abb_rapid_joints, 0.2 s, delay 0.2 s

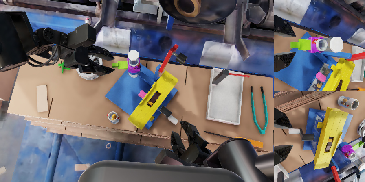R joints 107 -129 -57 -152 -78 45 -79, 231 -96 47, 63 22 -74, 75 -41 52, 37. L joints 91 115 62 -106 52 12 -27, 414 158 28, 14 -62 -77, -98 -21 0, 36. Camera 148 24 773, 25 4 -97, 16 -99 0
T_ROB_R: MoveAbsJ [106.8,-129.2,-56.9,-151.8,-78.1,44.7,-79.5], vmax, fine, tool0;
T_ROB_R: g_MoveTo 37.2;
T_ROB_L: MoveAbsJ [90.8,115.0,61.8,-106.5,51.5,12.3,-27.3], vmax, fine, tool0;
T_ROB_L: g_MoveTo 35.6;

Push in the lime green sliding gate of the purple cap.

T_ROB_R: g_MoveTo 38.2;
T_ROB_L: MoveAbsJ [91.8,116.5,61.9,-105.4,52.0,12.0,-26.5], vmax, fine, tool0;
T_ROB_L: g_MoveTo 33.6;
